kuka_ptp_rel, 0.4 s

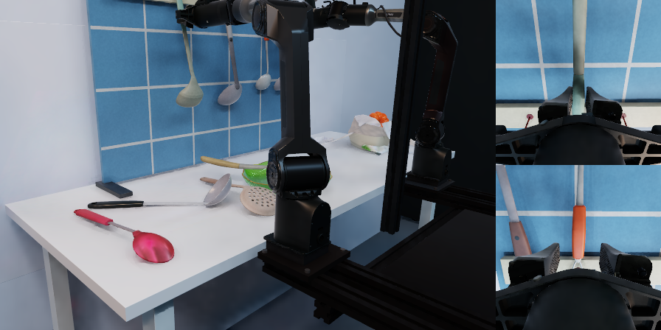R joints 12 90 -87 -60 14 61, 496 -239 449, 100 -2 -8, 1 100 -1, 46. L joints -26 104 -103 76 27 -78, 536 124 445, 100 -1 -5, 1 100 1, 19. Camera -402 839 358, 67 -69 -27, -72 -70 1

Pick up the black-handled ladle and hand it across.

R: GRIP(46.4)
L: PTP_REL {A1 -0.05, A2 0.34, A3 0.42, A4 0.02, A5 -0.01, A6 -0.69}
L: GRIP(46.4)
